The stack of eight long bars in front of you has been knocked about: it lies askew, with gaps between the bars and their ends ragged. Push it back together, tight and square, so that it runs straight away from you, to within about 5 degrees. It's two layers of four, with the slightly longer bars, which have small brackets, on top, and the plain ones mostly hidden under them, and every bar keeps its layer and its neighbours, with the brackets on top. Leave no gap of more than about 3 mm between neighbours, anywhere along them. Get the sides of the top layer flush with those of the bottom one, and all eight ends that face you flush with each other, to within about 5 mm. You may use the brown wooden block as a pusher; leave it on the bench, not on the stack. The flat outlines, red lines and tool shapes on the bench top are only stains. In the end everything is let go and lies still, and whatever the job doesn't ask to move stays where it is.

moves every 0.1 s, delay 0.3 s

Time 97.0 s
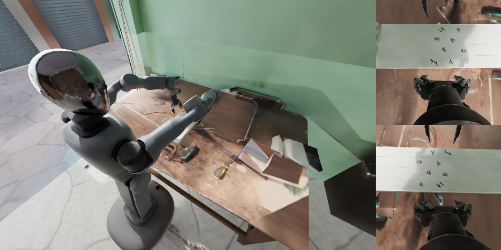C546 R528707467481597512552500585103e510603379 L474707501519597488445500416104e396604453

R503473483 L482474498
R505481486 L485482501
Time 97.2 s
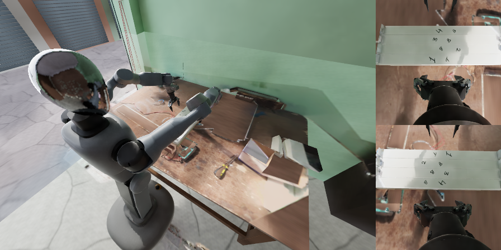C546 R530699463481597512553499585103e514596374 L470699500519597488446500416104e389598455

R505493490 L489492503
R506499494 L492498505
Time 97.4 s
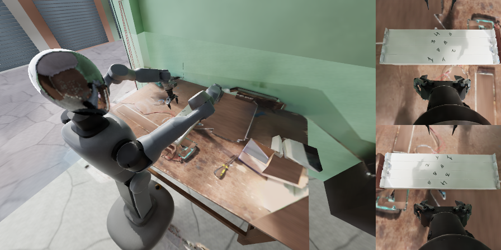C546 R530692460481597513553499585103e516591369 L467692499520597488446501416104e384592455

R507502496 L493501506
R507502496 L493501506
